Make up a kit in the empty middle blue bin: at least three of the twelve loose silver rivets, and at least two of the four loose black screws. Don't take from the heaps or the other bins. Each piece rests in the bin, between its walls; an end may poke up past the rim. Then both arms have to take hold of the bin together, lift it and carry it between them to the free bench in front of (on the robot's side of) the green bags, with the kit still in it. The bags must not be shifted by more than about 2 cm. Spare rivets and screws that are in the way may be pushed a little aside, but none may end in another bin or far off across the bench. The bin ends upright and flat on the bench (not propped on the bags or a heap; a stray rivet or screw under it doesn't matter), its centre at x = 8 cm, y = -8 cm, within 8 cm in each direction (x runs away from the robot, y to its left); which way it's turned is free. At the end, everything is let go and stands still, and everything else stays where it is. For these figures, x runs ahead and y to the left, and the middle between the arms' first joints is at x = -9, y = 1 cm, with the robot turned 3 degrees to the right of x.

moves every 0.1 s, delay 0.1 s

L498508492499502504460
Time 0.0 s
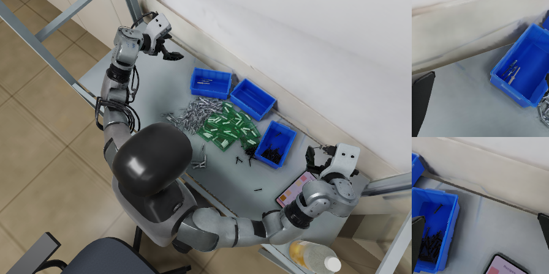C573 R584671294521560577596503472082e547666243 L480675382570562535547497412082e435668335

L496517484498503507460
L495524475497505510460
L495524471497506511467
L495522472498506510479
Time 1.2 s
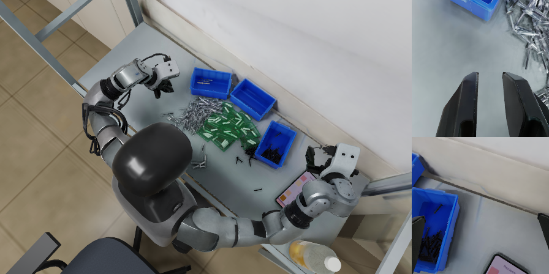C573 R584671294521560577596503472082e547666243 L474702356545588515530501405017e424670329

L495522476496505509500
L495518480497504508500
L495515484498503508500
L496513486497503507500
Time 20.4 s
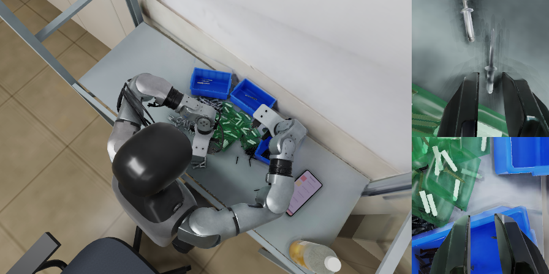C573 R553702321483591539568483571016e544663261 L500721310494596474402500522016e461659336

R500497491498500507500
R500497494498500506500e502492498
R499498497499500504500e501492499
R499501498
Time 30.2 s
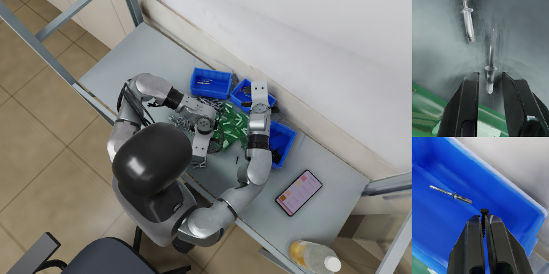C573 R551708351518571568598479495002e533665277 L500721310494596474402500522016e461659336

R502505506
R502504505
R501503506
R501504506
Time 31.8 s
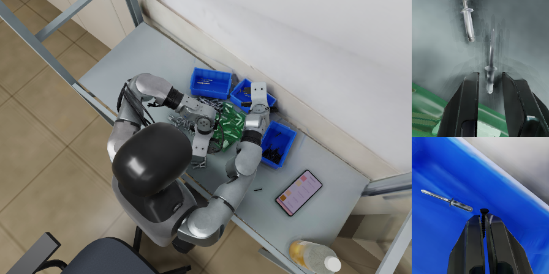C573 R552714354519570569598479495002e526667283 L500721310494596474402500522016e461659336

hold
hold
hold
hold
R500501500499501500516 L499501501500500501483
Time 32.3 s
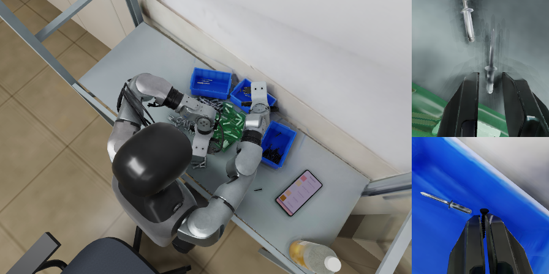C573 R552713354519569570598478495002e526666283 L500721310494596474402500522016e461659336

R500501500499500500516 L499501501500500501483
R501501500500500500511 L500501500500500501494
R501498501
R499498501
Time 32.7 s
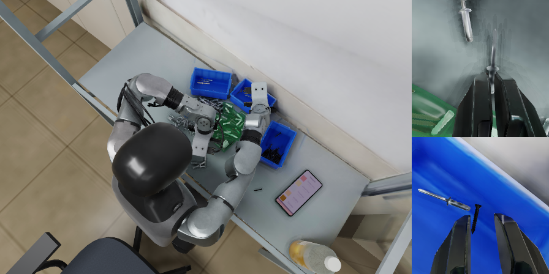C573 R552714354519570569598479495016e525666283 L500721310493596474403499523004e461659336

hold
R499502499
R499494497
R499486494
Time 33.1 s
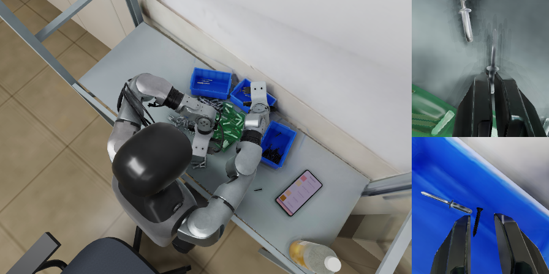C573 R552713354519569569597478495016e527666282 L500721310493596474403499523004e461659336

R495477486500500503500 L500492500501498499497
R486474481500499505500 L501482500501497498497
R487478473500500505500 L505469504503493494497
R483485471501498505500 L510462506504490491497
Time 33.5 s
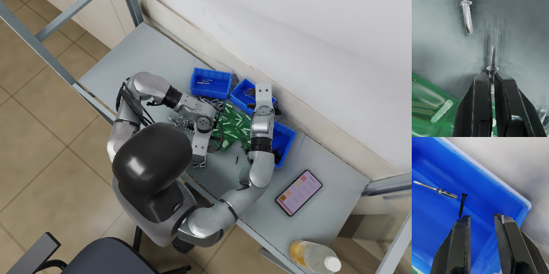C573 R554707348520570568597479493016e535665274 L500718312496597476402501519004e460657336

R487490478501498504500 L509468506504491492497
R488492478502499504500 L512477514504490492497
R488495475502499504500 L516482525504489491497
R492496477502500503500 L516486525504490491497
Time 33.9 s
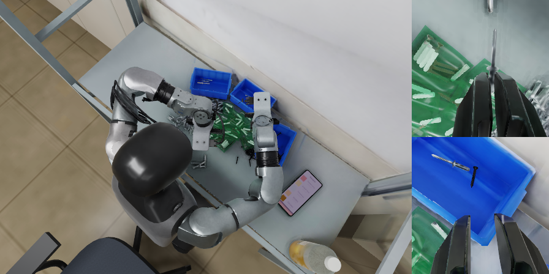C573 R551706338517572567598483493016e541667265 L503709316507598482401508508004e456652337

R487495479503499503500 L519489528505490490497
R488497476503500504500 L521492531506490489497
R490498477502500503500 L519493529505491490497
R488495479503499503500 L521494530505490490497
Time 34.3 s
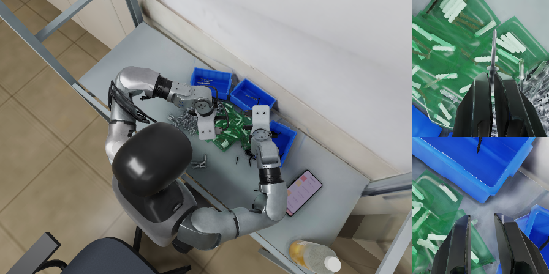C573 R548707328515573567599486493016e544670256 L508707325518598489402518496004e455651337

R487497476503500503500 L524494532506489490497
R490497478502500503500e500511478 L522495528505490491497
R487496479503500503500e498511479 L524495528505490490497e507509501
R487497477503500503500 L527494530506489489497e509511500
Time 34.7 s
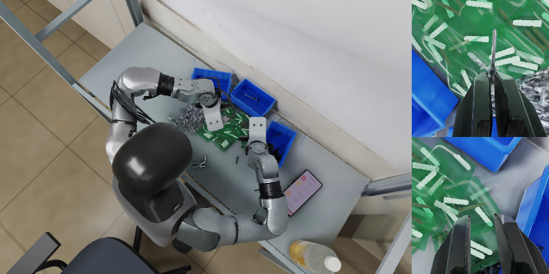C573 R544709320512573567599490493016e545673248 L515707335528596497405528486004e456652337

R489497478502500502500 L525492526506490490497
R486496481503500502500 L528490527506489489497
R484499479503501503500 L530492528506488489497
R486500480503501503500 L527493524505489490497
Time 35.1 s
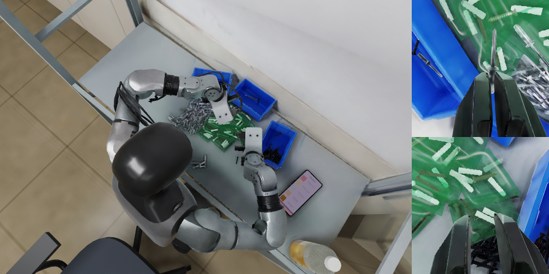C573 R540710311510573567599493492016e544675240 L523707343538592507411538477004e460656336

R486500484503500502500 L525492524505489491497
R487501486503500501500 L524492522505490491497
R488504485502500502500 L524493519504491492497
R491502488 L519493518504492493497
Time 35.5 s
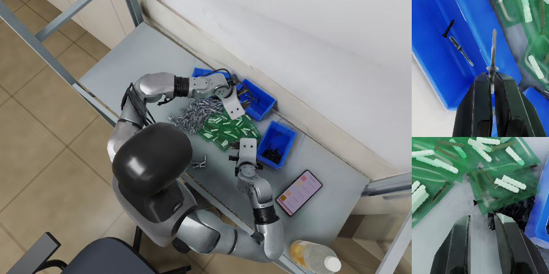C573 R535712304508573568600496492016e542677233 L532706350545588516417548470004e466658335

R494502491 L516493515503493493497
R495502494502501500500 L513493512503494493497
R497502495 L511493510503494494497
R498502495 L510494508503495495497
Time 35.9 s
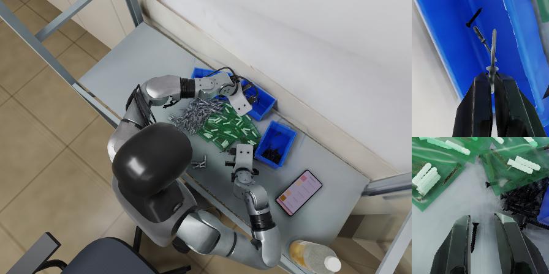C573 R532714301507573568600499492016e541678229 L537706354549584523423554465004e470660333

R498502495501501500500 L510494507503495496497
R498502495 L509494507502496496497
R498502495501501501500 L509494507502496495497
R498501496 L507494506502497496497
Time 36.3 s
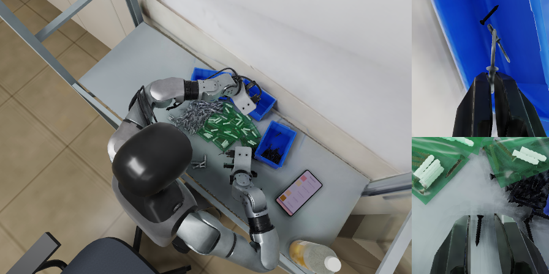C573 R531716300507573568600499491016e540678228 L540706356550582528427557463004e472661332

R499499498 L505495504501498497497
R500498499 L503495503
L502495502
L502495500
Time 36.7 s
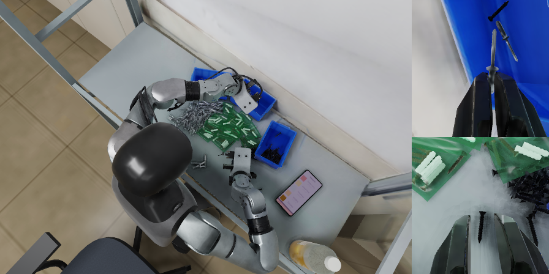C573 R530716299507573568600500490016e539679227 L541706358551581530429559462004e473661332

L502495500
L502496500
L501496501
L501497500
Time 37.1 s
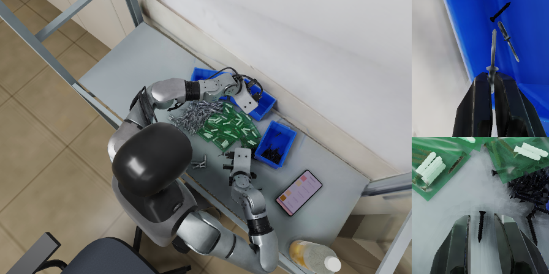C573 R530716299507572569600500490016e539679227 L541705358552580530430560461004e473661332

L501497500
L500498501
hold
hold
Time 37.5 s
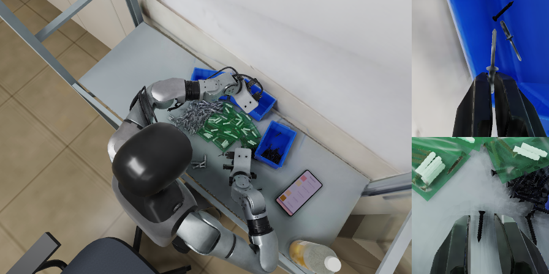C573 R531716299507572569600500490016e539679226 L541705358552580530430560461004e473661332

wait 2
R500505500500502500500 L503509502
R499509500500505500500 L506517503
R499508500500504500500 L505516503
R499508500500504500500 L502517505
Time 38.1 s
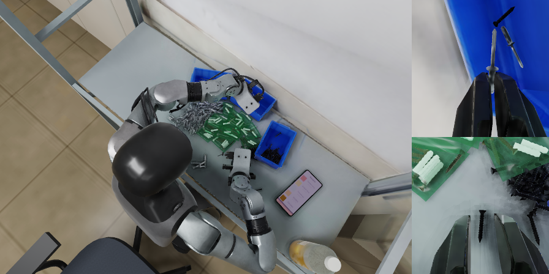C573 R530717299509572569599500487016e538680226 L543707358553579530430561462004e475662331

R500508500500504500500 L501516505
R500509500500504500500 L502519503
R500507500499503500500 L501515504
R500506500499503500500 L500513503
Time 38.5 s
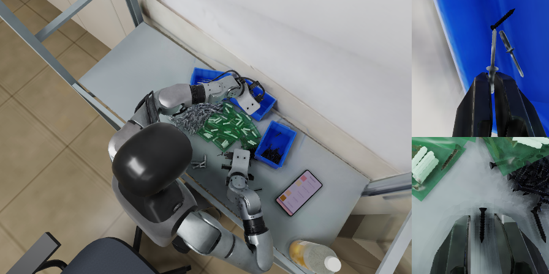C573 R530719299512572569598500483016e537682226 L545711359553579530431561462004e477665329

R499505499 L500512503
R498505500500503501500 L500513503
R499505500500503500500 L500514502
R499505500500503500500 L499513504
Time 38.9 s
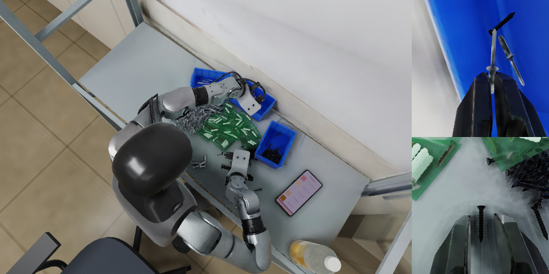C573 R531721299515572568598500479016e536684226 L546714360553579530431561461004e480667326

R499504499 L498510503
R498503499 L497507502
R498503499 L496506502
R498503499 L496506501
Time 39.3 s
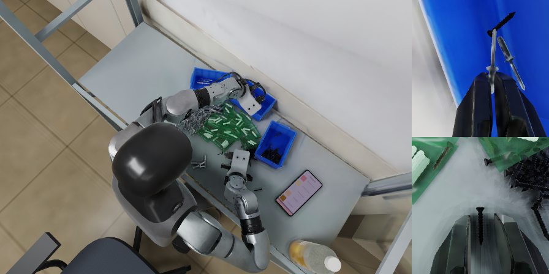C573 R531721299517571568597499477016e535685226 L546715360553579530431561461004e481669324

R498503499 L497506500
R498503499 L497506500
R498503498 L498505499
R498503498 L499503499
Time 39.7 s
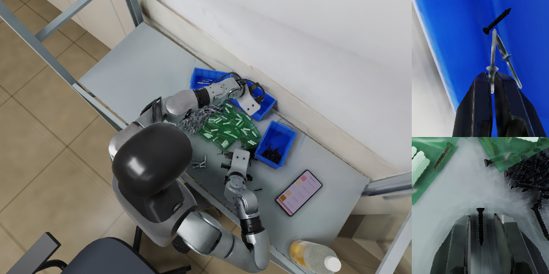C573 R531721300517571568597499477016e535685227 L546716361553579530431561462004e481669325

R498503498
R498502498
R499502498
R498502498498499501484 L500500500500500500514
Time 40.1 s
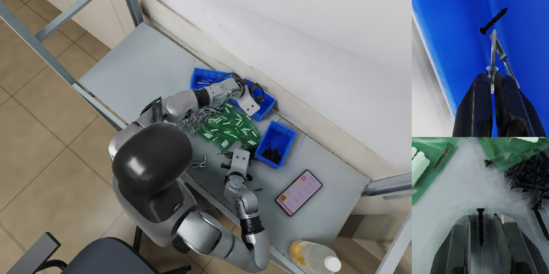C573 R531721300517571568597499477016e535685227 L545717361552580530430561462004e481669325

R499502498499499501484 L500500500500500500514
R499502498499500500494 L500500500500500500510
R500502498
R500502498
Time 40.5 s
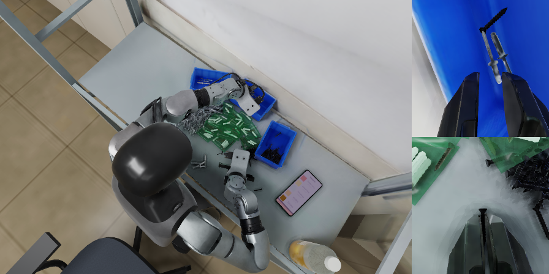C573 R531721300517571569597500477002e535685227 L545717361552580530430561462016e481669325

R499502499
R499502499 L497489498500501501500
R499502499 L494478496
R499490499499498499498 L483465488496506506500
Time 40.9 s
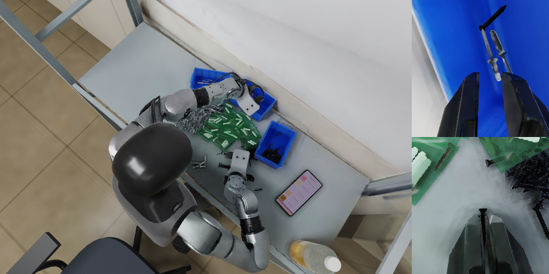C573 R531721300517571568597500477002e536684227 L544715361552580531430560462016e479667326

R499479499498497498498 L476461476493511509500
R500466503498494495498 L469471471492512510500
R501457510500492493499 L468486467492512510500
R501459510499490492499 L470494468493511508500
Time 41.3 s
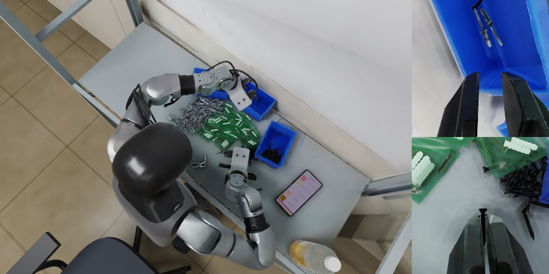C573 R531715299517573566598493482002e539681230 L534704357546586522421551466016e469658334

R509469513498490492498 L471495469493511507500
R519477518498490492498 L471496469493511507500
R525483520498491492498 L473497468494511507500
R530489524498492491498 L475498465494511507500
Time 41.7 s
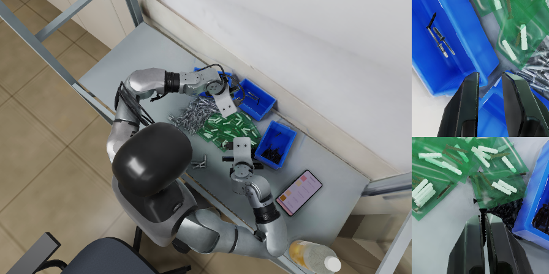C573 R534705304515573566598483497002e544673237 L523703347539592510413540471016e459655337

R531493528499491490498 L476498464494510508500
R532495530499492490498 L477498464494509508500
R531494533500492488498 L480498462494509507500e491501501
R526494538500491488498 L481498460494510507500e494502501
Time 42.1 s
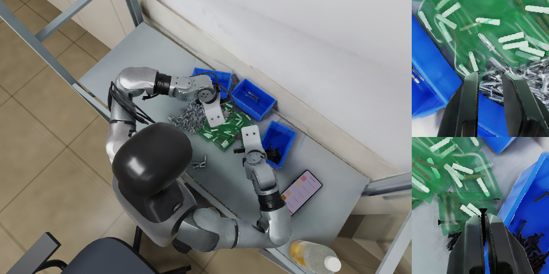C573 R544704312515575564596474509002e546670244 L513703336529596500406529479016e454653337

R521493539501490489498 L485496461494510506500
R517494541500490489498 L487497462494509506500
R513494543500490488498 L488500459494509507500
R510493543501490488498 L490502460494509507500
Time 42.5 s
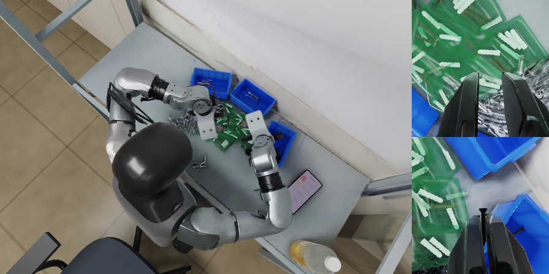C573 R549705324515576564591464521002e546665254 L507704323520598490402518488016e453653337

R508493542501490488498 L491508462494509507500
R506491541501490489498 L493512467494508506500
R504490538501490490498 L495514471495507505500
R505489531502492492498 L495513477496505505500
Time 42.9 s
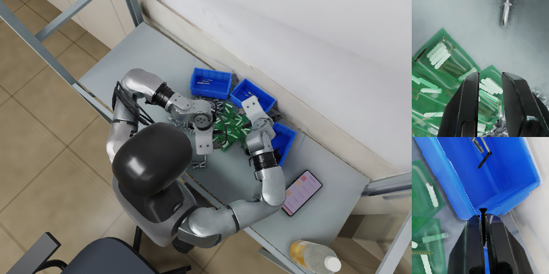C573 R550706337516576563583455533002e542663265 L504707310509598482400509498016e458654337

R504490526502493492498 L496512482496505505500
R501489524502493493498 L497511487496504504500
R501488521503494493498 L499510490496504503500
R501487518503495494498 L500507492497504502500
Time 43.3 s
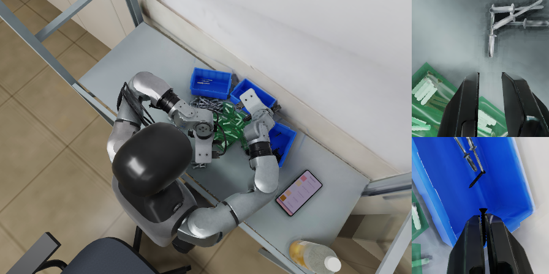C573 R551707344517576562577451540002e538663272 L502712304502597478400503503016e462657336

R500486517503495495498 L500506493498504502500
R500486517503495495498 L500506493498503502500
R500486516503495495498 L500506494498503502500
R499487516503494495498 L500506494498503502500
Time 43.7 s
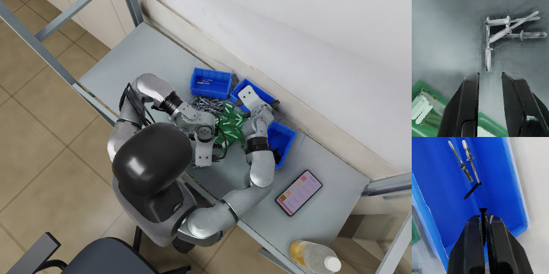C573 R551708347517576563574448543002e536662275 L502714302498597475400500507016e464658336

R499486513503495496498 L501503496
R499486511503497497498 L501501497
R500486509503498497498
R499486509504498498498
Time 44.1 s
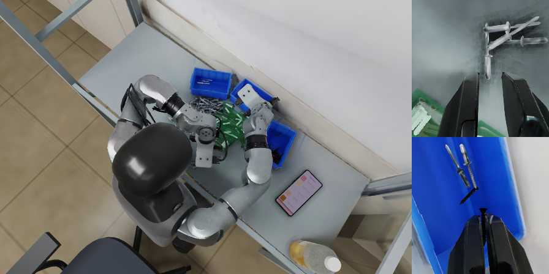C573 R551708349517576563571447545002e535662276 L502716301496597474400498509016e465659335

R499485508504498498498
R498485508504497498498
R500489506503499498498
R500493504
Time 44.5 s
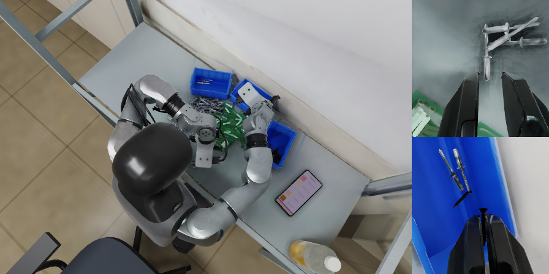C573 R551706350518575564570445545002e534662277 L502716301496597474400498509016e465660335

R500496502
R499498501
hold
hold
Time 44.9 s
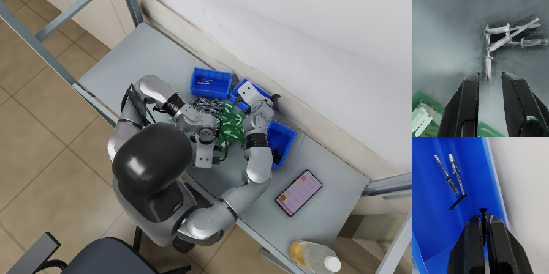C573 R551704350518574565570444544002e534662277 L502715301496596474400499509016e465660335

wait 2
R501508503 L500506500500499500500
R501514505 L500510500500498500500
R502517506 L500512501500497500500
R504516503 L500510502500497500500
R503514502 L500508502
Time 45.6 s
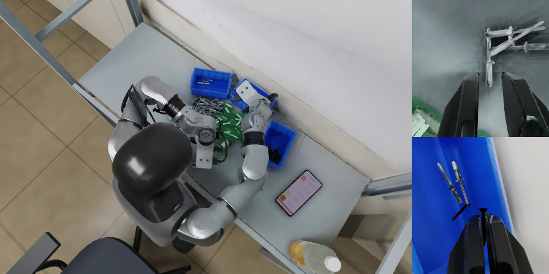C573 R550707353517573566569443544002e532663279 L502718300497596473400499508016e465661335

R502513501 L500507502501498500500
R502513500 L499506501
R501513500 L499506501501497501500
R501513500 L499507501
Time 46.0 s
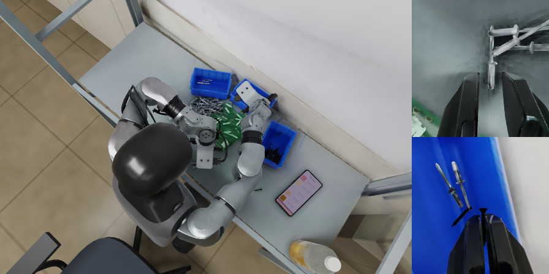C573 R551710354518572567570443544002e529665281 L502720300498596473400499506016e465663335

R501513500 L499507501
R502510499 L499505501
R502507498 L499503501
R502504497 L499502501
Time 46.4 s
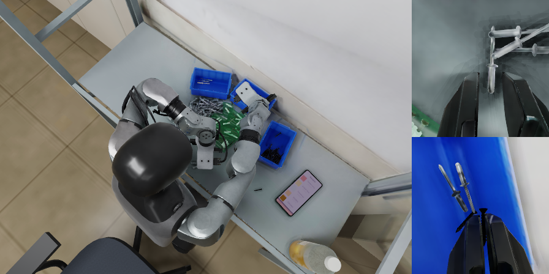C573 R551713355518573566570443543002e525666283 L502721300497596473400499504016e465663335

R500503498 L499502501
R499504498 L499502501
R499504498 L499502501
R499504498 L499502501
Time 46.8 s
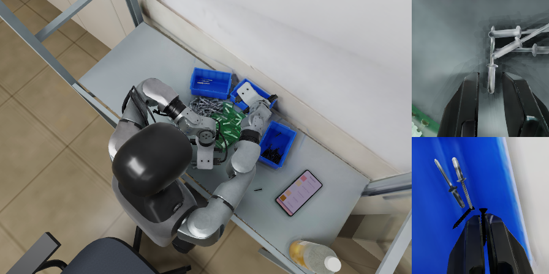C573 R552713355518573566570443543002e525666283 L502721300497596473400499504016e465663335

R500503498 L499502501
L499502501
L499502501
L499502501
